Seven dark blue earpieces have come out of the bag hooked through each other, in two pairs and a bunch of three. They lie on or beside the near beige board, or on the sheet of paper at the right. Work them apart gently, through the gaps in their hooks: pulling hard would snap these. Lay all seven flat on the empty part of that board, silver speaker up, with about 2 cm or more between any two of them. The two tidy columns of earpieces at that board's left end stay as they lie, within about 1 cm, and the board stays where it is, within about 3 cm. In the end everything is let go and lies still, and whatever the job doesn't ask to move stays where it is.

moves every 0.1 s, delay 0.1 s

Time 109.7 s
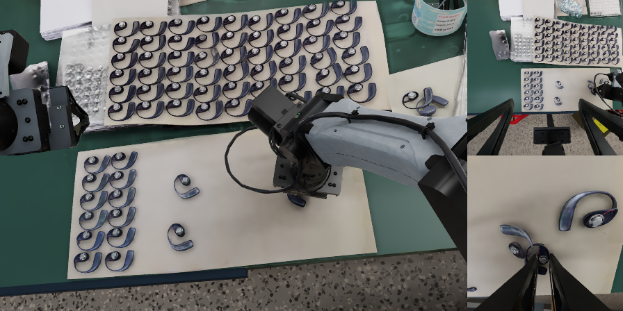C564 R494684312489599502597511480021 L417611316499588547600499503098

hold
R500502500
hold
hold
hold
hold
hold
R501502500
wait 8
R500502501
R501503501
R501503501
R500502500
hold
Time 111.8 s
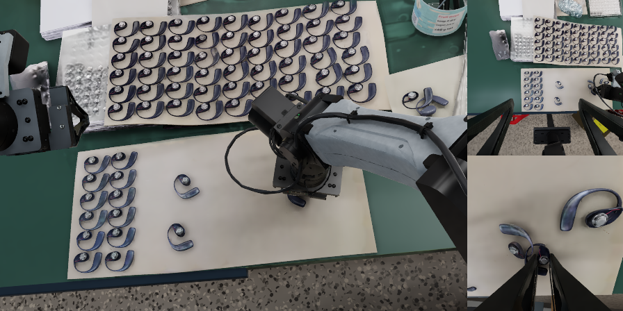C564 R493684312488599501597512480021 L417611316499588547600499503098

hold
R500501500500500499495
R500501500500500499495
R500501501500500500492
R501500501500501500493
R500500501500501500493
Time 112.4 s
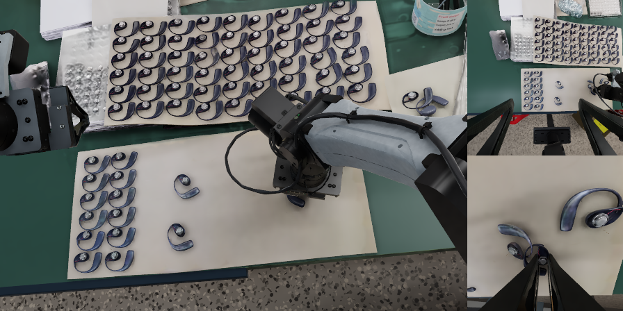C564 R493684312489599501597511480016 L417611316499588547600499503098

R500500500500500500495
R500501500500500500495
R500500500500500500506
hold
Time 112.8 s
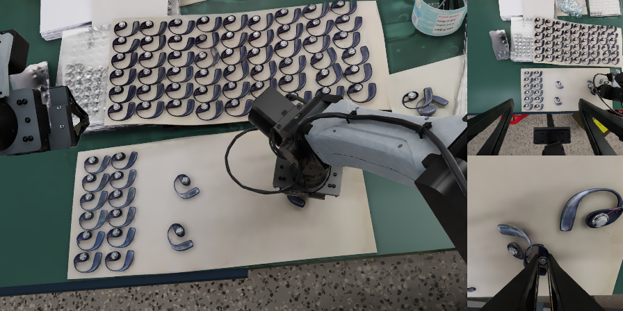C564 R493684312489599501597511480016 L417611316499588547600499503098

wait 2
R498493502502500501500
R496486504503500502500
R501489503502501499500
R506493503501503495500
R511491503502501488500
R514490504503500481500
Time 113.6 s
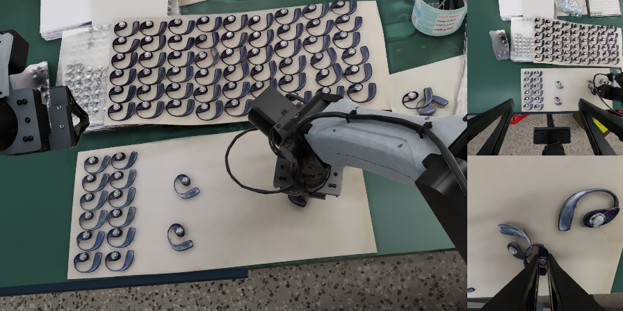C564 R495684312492600501598508480016 L417611316499588547600499503098

R514489504504498477500
R513487501504497475500
R514486500504497474500
R515485500505497473500
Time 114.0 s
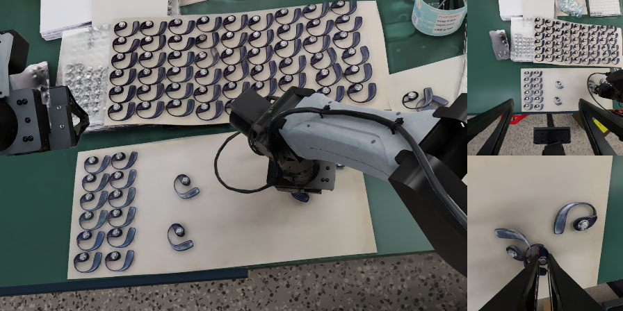C564 R495683314509599504598492484016 L417611316499588547600499503098

R517484500505496473500
R517482500505496473500
R518479500506496474500
R517477500506496474500
